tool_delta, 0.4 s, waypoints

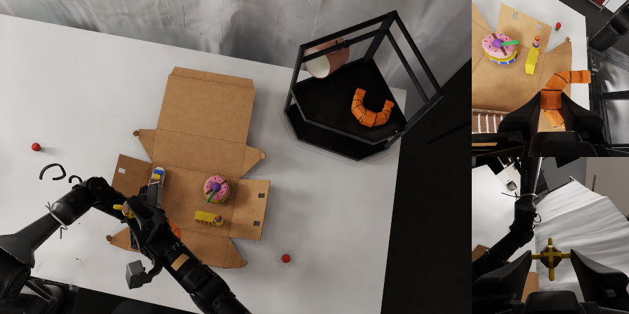R -205 915 149, -70 7 71, 21 -93 30, 71. L -188 1174 155, 61 75 -26, -3 -30 -95, 36. Camera 1272, 0 96 28, 100 0 0

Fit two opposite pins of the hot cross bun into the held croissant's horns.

R550396476511522443460 L500500500500500500464
